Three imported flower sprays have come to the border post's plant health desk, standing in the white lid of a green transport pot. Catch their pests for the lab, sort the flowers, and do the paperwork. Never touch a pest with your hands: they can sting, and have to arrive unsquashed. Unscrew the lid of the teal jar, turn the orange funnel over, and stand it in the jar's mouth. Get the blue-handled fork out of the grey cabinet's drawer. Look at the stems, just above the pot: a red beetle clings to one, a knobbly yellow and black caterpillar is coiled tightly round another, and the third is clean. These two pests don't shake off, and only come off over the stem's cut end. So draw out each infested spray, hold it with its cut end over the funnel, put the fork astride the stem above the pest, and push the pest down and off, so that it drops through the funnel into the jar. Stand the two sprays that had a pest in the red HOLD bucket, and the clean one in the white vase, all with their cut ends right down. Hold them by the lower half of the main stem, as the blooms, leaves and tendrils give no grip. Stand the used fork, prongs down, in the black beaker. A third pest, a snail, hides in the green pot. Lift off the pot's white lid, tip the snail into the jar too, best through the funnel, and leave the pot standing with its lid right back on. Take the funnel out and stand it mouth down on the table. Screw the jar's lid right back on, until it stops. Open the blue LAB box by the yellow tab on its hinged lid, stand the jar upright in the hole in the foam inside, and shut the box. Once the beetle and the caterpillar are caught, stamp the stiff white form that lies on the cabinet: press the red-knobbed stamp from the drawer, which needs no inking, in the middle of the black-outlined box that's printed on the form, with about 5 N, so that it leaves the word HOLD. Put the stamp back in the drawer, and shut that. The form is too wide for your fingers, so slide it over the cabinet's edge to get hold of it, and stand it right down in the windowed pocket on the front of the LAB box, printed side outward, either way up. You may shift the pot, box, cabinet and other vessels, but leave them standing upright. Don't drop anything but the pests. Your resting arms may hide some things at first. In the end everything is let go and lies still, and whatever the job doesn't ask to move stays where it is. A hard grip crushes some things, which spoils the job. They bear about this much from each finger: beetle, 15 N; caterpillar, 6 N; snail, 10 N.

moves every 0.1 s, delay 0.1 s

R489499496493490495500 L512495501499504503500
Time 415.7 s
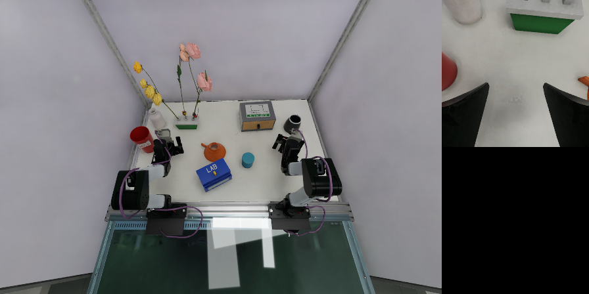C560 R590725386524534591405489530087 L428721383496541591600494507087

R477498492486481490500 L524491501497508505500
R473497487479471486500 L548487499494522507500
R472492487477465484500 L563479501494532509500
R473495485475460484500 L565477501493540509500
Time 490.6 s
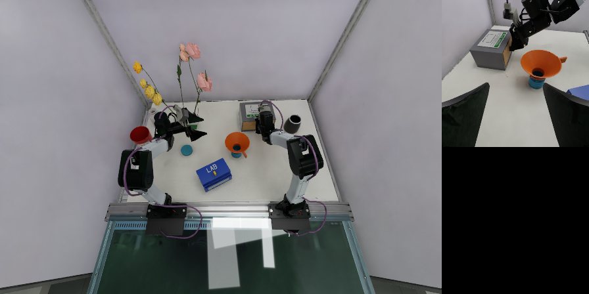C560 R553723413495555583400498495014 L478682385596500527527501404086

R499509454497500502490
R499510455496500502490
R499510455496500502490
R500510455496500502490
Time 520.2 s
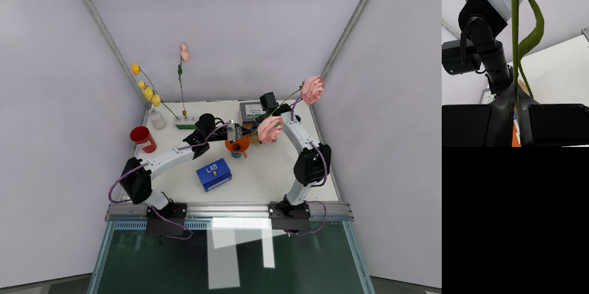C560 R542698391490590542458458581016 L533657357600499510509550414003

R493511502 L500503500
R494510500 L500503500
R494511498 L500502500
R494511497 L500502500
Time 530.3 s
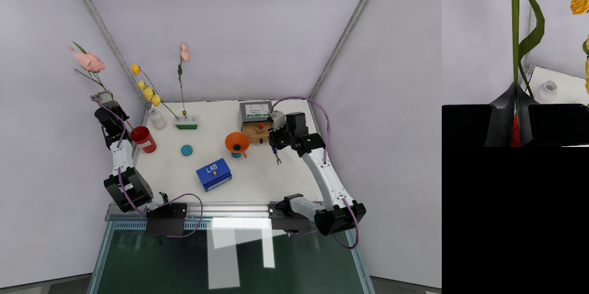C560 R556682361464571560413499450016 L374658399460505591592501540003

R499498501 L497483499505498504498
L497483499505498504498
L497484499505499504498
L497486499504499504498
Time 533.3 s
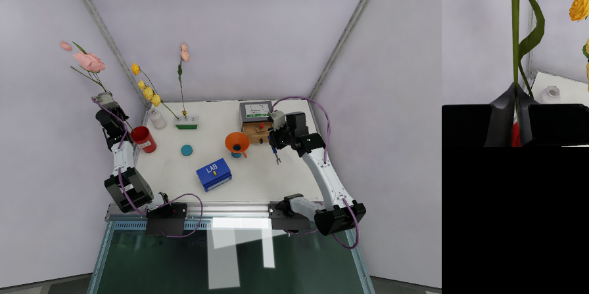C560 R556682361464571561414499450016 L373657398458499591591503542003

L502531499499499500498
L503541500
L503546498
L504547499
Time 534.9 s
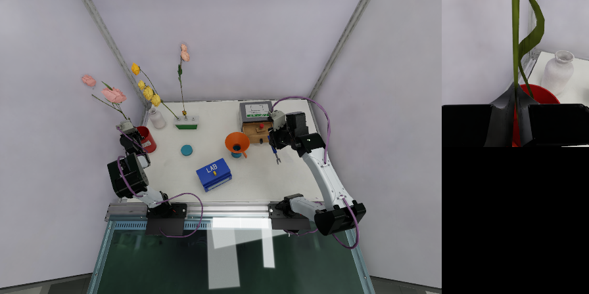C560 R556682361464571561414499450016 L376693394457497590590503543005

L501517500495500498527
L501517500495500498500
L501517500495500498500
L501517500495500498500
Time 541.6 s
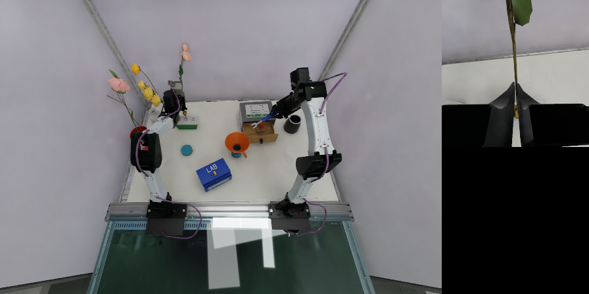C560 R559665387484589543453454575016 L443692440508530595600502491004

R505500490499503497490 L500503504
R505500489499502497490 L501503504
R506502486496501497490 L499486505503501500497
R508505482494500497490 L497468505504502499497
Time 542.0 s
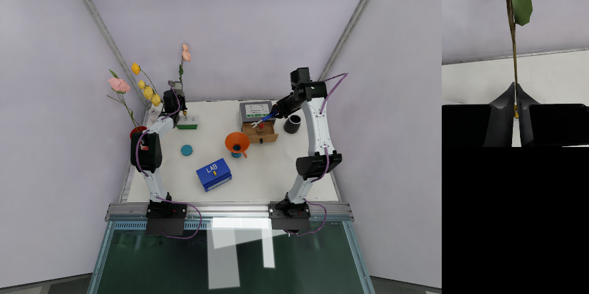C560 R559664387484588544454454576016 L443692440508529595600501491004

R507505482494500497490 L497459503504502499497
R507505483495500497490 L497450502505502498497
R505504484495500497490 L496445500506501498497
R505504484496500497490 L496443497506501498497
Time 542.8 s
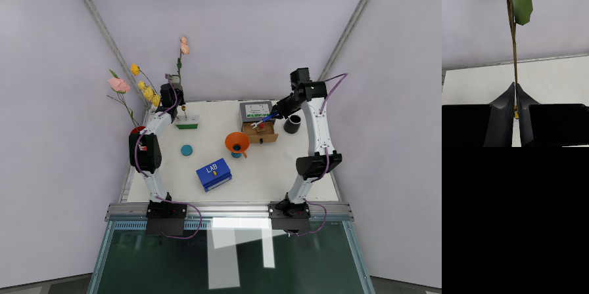C560 R559665386484589542454455577016 L443681442509528596600500491004

R505502486496500498490 L495435495505503501497
R505503488497500498490 L494441497503505503497
R505503488497500498490 L511446483505509505497
R505503489497500498490 L530456469507513506497
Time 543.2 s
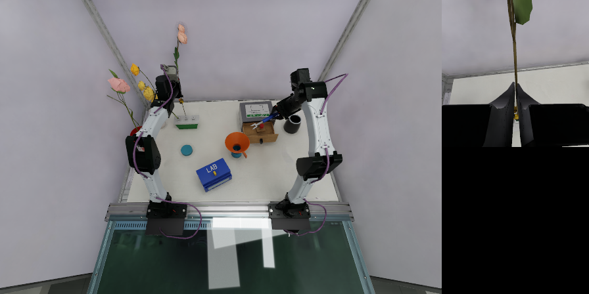C560 R559665385484589542454456577016 L442666443510523597599500489004

R504502490497500498490 L550475451505518508497
R505502490497500498490 L564479441506521508497
R504502490497500498490 L570474438510523508497
R505502490497500498490 L567471440512523508497
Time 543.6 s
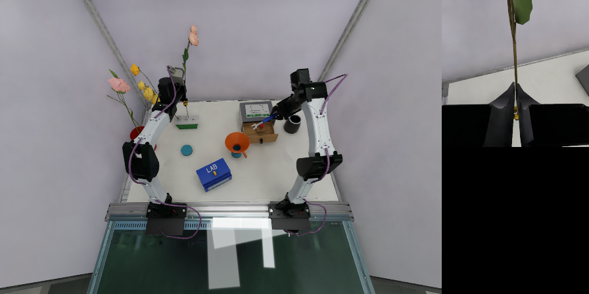C560 R559665384484590541454456577016 L455664431523523595597505475004

R505502491498500498490 L559471443513520509497
R504502491497500498490 L554473446512517509497
R504502491498500498490 L555475446512516509497
R504502491498500498490 L555476445511517508497
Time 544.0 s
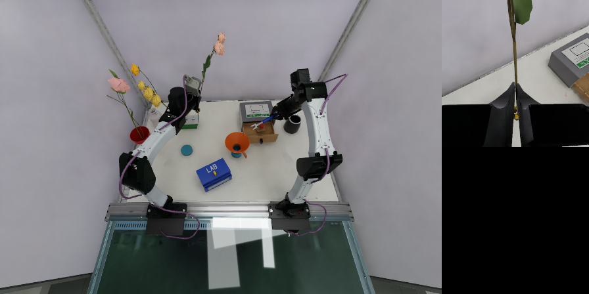C560 R559665384484590541454456577016 L476661414542518589589514456004

R505502491498500498490 L555481443509517509497
R505502491498500498490 L552485443507517510497
R504501491498500498490 L551477444508516509497
R504501491498500498490 L551471445510516509497
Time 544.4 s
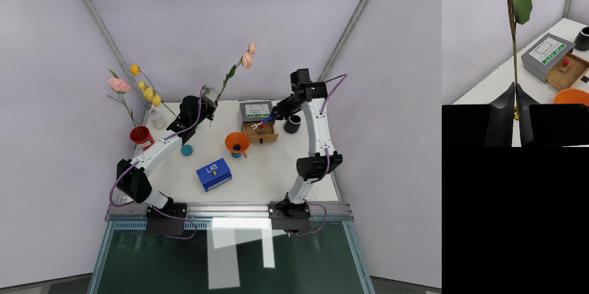C560 R559665384484590541454456577016 L497657396559515580576523439004

R504501491498500498490 L551475447509516510497
R504501491498500498490 L553476449508516510497
R504501491498500498490 L551473451509516509497
R504501491498500498490 L551476453508516509497
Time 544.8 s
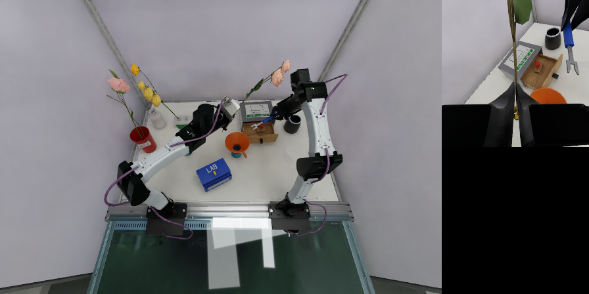C560 R559665384484590541454456577016 L517653378573515567560533427004

R504502493498500498490 L545486459507514510497
R504503496 L540494464505512511497
R503503499 L532509470505512509497
R502503500 L527520474504513507497
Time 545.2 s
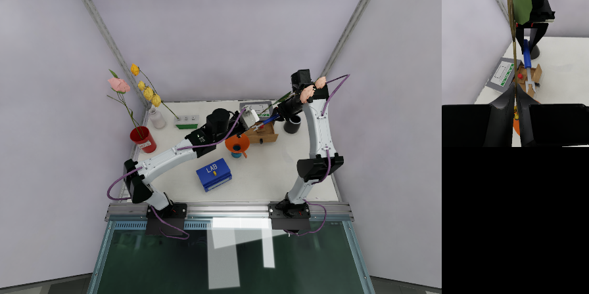C560 R560665382485590540454457578016 L534648364583515554545541420004

R502503500 L509523488504508504497
R502503501 L496524500504505502497
R502503501 L492515504504503501497
R502502501 L492499504504502499497
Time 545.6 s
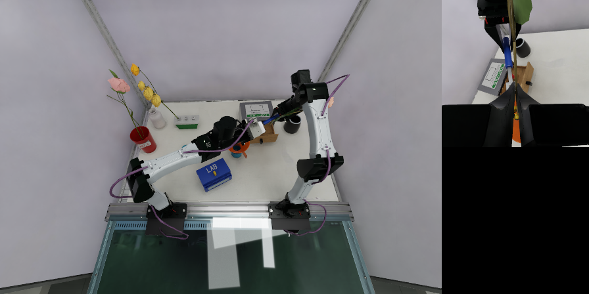C560 R560665382485591540454458578016 L538658360585520549537544418004

R502502501 L495483501505502497497
R502502501 L497481498505502496497
R502502501 L497487497502501497497
R502502501 L498493496500500498497
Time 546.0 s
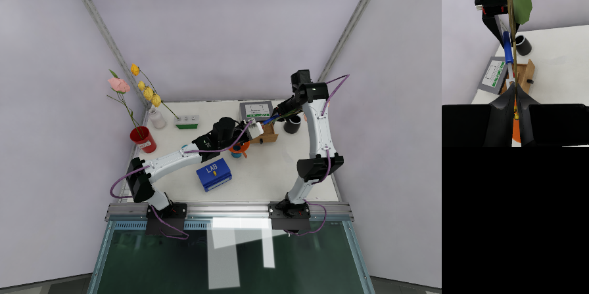C560 R560665382485591540454458578016 L537659361585519549537545418004

R502502501 L498494496
R501501501 L497494496
L496494498
L496494498
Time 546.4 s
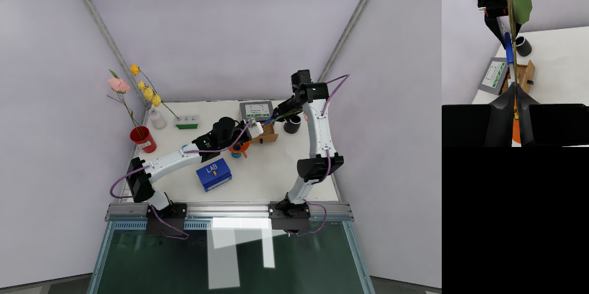C560 R560665382486591540453459578016 L537659361585518549537544418004

L496494498
L496494498
L496494498
L497495498
L497495497
L497495498
L497497498
L497498499
L498498499
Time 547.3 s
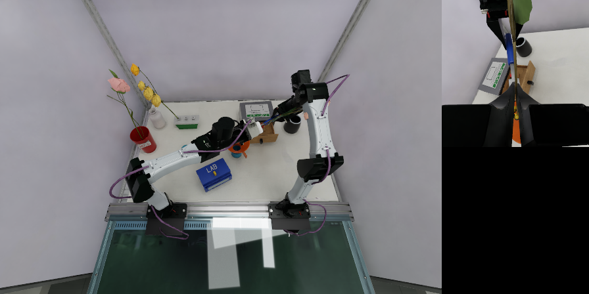C560 R560665382486591540453459578016 L537658361585517549538544419004

L498498499
L498498498
L498498498
L498498499
L498498499
L498498499
L498498499
L498498499
R493500502502500500490 L498498499
R486500503503501499490 L498499498
R483501501503501500490
R481501498 L499502499
R482500495502502501490 L500504500
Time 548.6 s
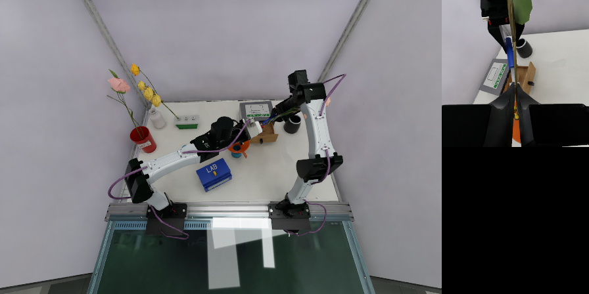C560 R558666382487591540452459577016 L536657361586516549538544419004

R485497493503503501490 L500505500
R484495492503503502490 L500505500
R484496492503504502490 L500505500
R489497495502504502490 L500505500
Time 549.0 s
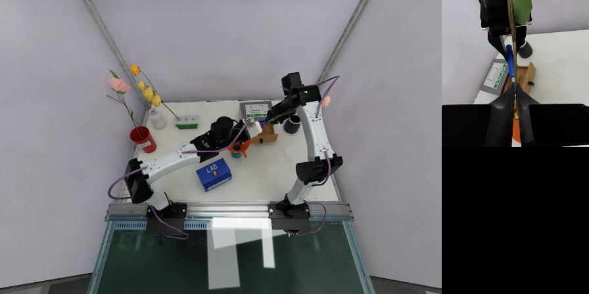C560 R553666380487591540451459577016 L536656361586516549538544419004

R493499498502503502490 L500504500
R493507501501503502490 L500504500
R490515504501503501490 L500503500
R487520506502503501490 L500503500
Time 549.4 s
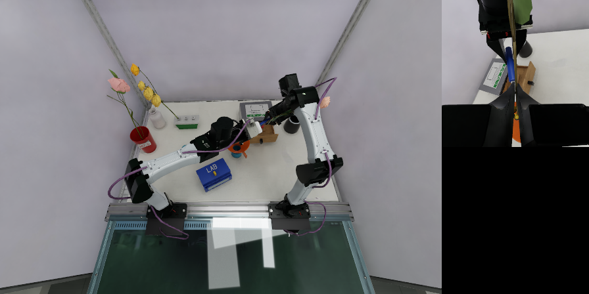C560 R551667379487591540452459577016 L536657361585517549538544419004

R485521507503502501490 L500502501
R487520509503502502490
R489520510504502502490 L501498501
R490520512504503501490 L502497501
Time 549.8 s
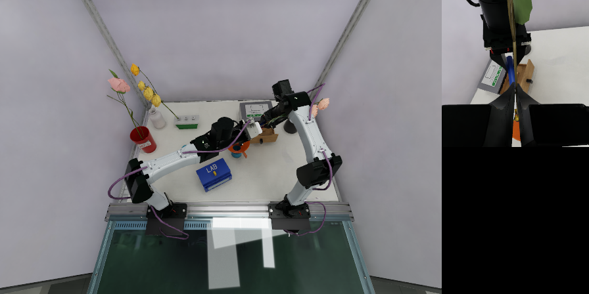C560 R548675380486591539452460578016 L536658361585519549538543418004

R489522512504503501490 L502496501
R489526514502502500490 L502495501
R490531516 L502495501
R492531517 L502495502
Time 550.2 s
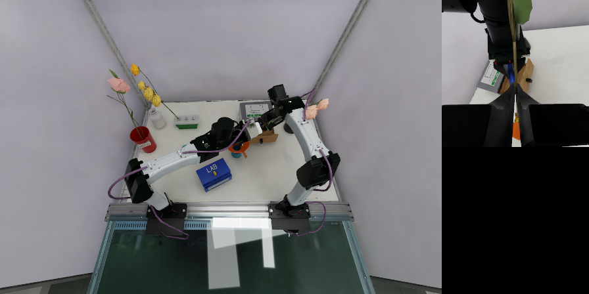C560 R545682382486591539452459578016 L536659361585519549537543418004

R492534518 L502495502
R492534518 L502494502503500499497
R492535518 L502494501503500499497
R493536518 L502494502503500498497
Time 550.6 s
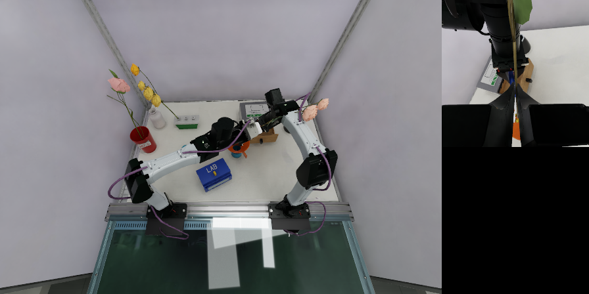C560 R544689385486590540452458577016 L536659361585520549538543418004

R493535518 L502494502502501498497
R493535517 L502494501
R492535517 L502493501503501498497
R491535516 L503493500503501498497
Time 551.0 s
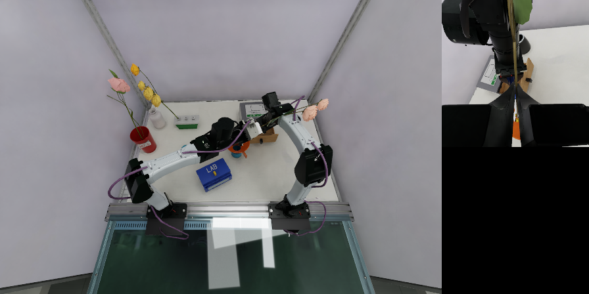C560 R543697389486590540452458577016 L536659361585520549537543418004

R491534515 L503494501503501498497
R492526510 L502493501503501498497
R493517507 L502494501503501498497
R495511504 L503493501503501498497
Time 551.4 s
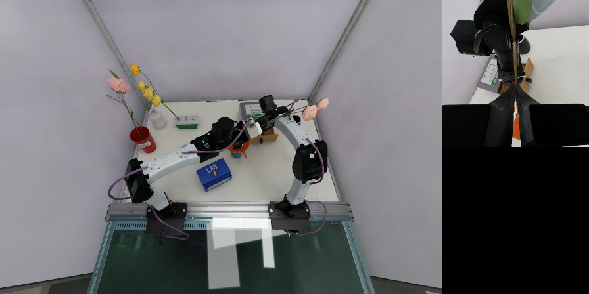C560 R542704392487590541452458577016 L536659361585520549538543418004

R495509502 L503494500503501499497
R495510501 L503493500503501498497
R496510500498502501490 L502493501503501498497
R503503501497501502490 L502493502503500498497
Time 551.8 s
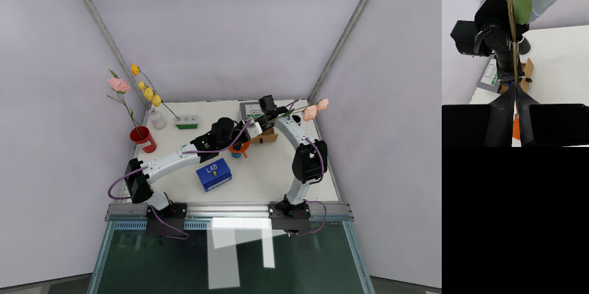C560 R541704393487590542452457577016 L536659361585520549538543418004

R510495502497499503490 L502493501503500498497
R516492505497499503490 L503493501503501498497
R520489507498499503490 L502493502503500498497
R519491506498499502490 L502494502503501499497
R516495503497498502490 L502493501503501498497
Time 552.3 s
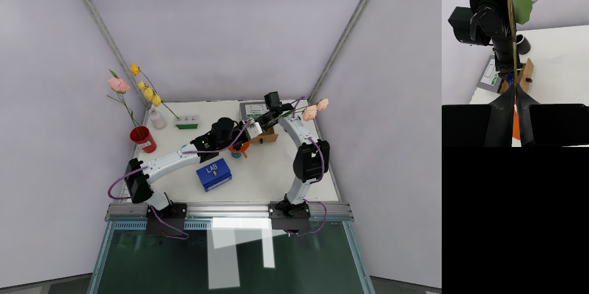C560 R547701396487590543454457577016 L536659361585520549538543418004

R508499500496497502490 L502494502503500498497
R502502498496497502490 L503493500502501498497
R497504497497497502490 L502493501503501498497
R495504497497497502490 L502494501503500499497
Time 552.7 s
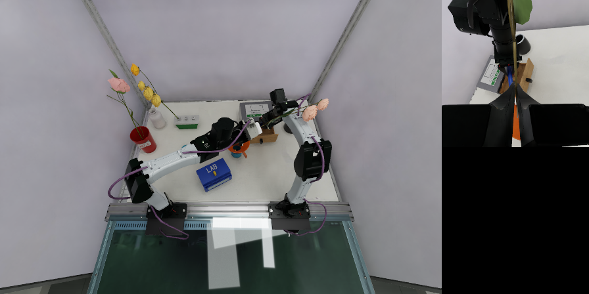C560 R551699397487590542453457577016 L536659361585520549538543418004

R498506494497499502490 L502494501503501499497
R501508491497501501490 L502494501503501499497
R500508492497501501490 L502494502
R500508492497501501490 L502494501
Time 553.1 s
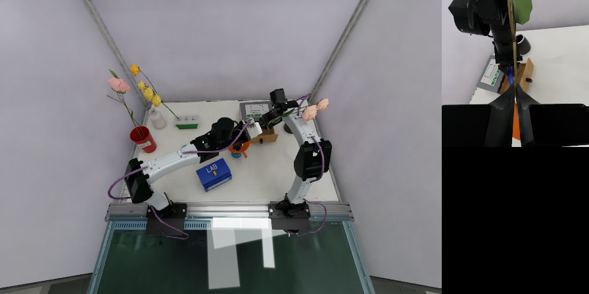C560 R551699396487590541453458578016 L536659361585520549538543418004

R499504493 L503493500
R499504494 L502494501
R499504494 L502494501
R499504494 L502494501
R499503494 L502493501
R499503494 L502493501
R499501495 L502493501
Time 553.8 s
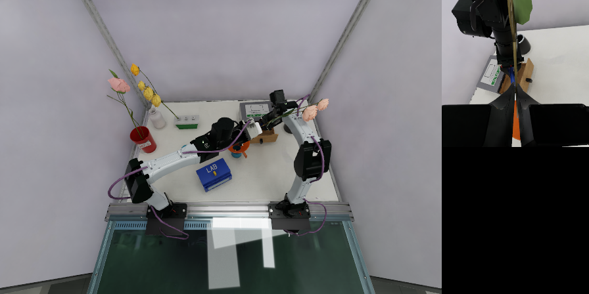C560 R552701395487591539452460578016 L536659361585520549538543418004

R499500497 L502494501
R499500497 L502494501
R499499497 L502494501
R499499497 L502494501
R499499497 L502494501
R499499497 L502494501
R499499497 L502494501
R499499497 L502494501
R499498498 L502494501
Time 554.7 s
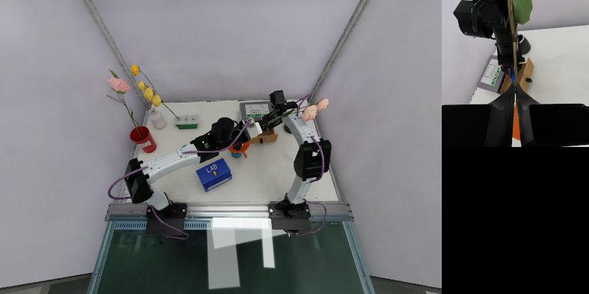C560 R552702395487592538452461579016 L536659361585520549538543418004

R499497499 L502494501
R499496500 L502494501
R499497500 L502494501
R499498500 L502494500
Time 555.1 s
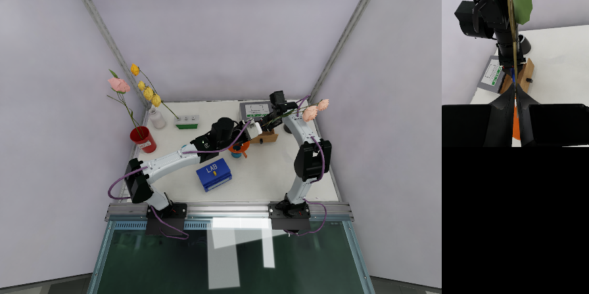C560 R552702394487592538453461579016 L536659361585519549537544418004

L502495500
R499498500 L502496500
R499498501 L501497500
R499497501 L501497500
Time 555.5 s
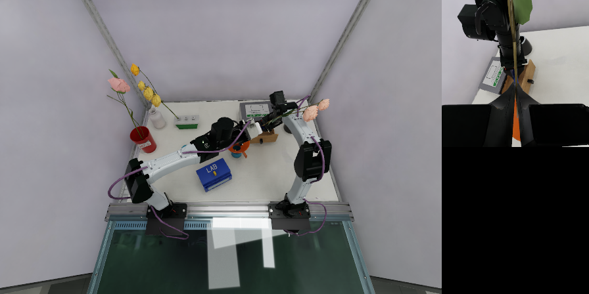C560 R552702394487592538453460579016 L536658361585518549537545419004

R499498501 L501497500
R500498501 L501498500
R500498501 L501497500
R500498501 L501498500
R500498501 L501497500
R499498501 L501498500
R499498501 L501498500
L501498500
L501498500
L501498500
R504488509502498501490 L504483501499500497497
R509477517502497502490 L507467502497500495497
R519465522505497498490 L507454502497497495497
R527462524506497492490 L506452502496494496497
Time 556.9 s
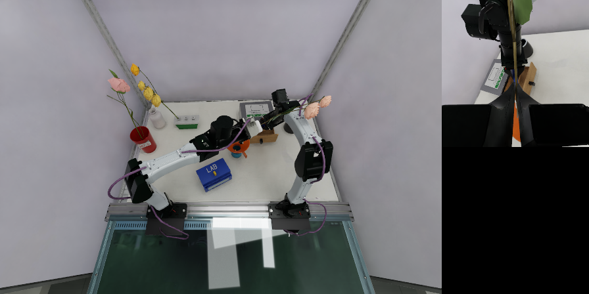C560 R553696397485590541455457578016 L536652361586514550539544419004

R537478520513493482490 L481482509493488500497
R544491519519490473490 L458513517489483503497
R552498520524490465490 L435532526486478504497
R556489525531491461490 L418528530487475502497
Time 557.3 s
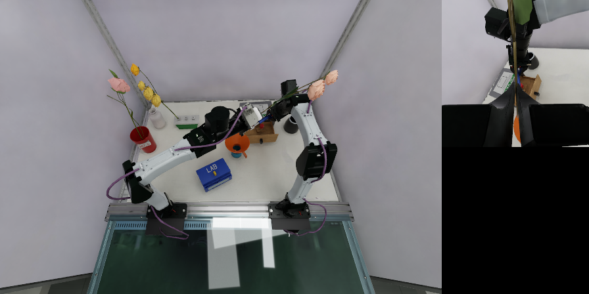C560 R562688402492585552447452570015 L533639362583509555547541422004

R557475533536493457490 L411515530489473498497
R558468537538496455490 L413509527491474495497
R560465539536501453490 L419512524490478495497
R562463539534506452490 L425518523488481496497
